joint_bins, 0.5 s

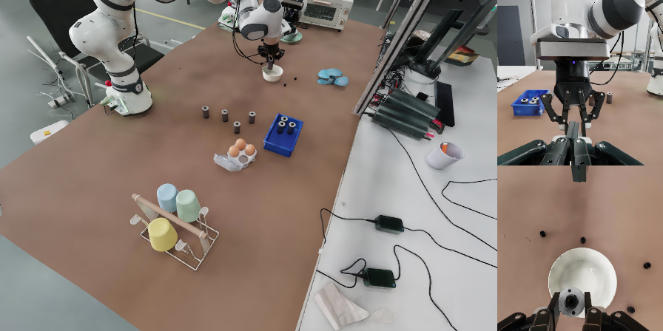R joints 8 39 40 -107 3 155 -65, 459 16 125, -7 48 -87, 98 18 2, 31. L joints -77 34 59 -135 -119 84 146, 452 123 214, 1 -99 -15, -100 -1 0, 0. Camera 832 -1083 769, -21 54 -82, 89 45 6

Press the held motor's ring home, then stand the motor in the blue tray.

134 134 125 139 125 124 131 0 148 153 99 150 105 114 134 1
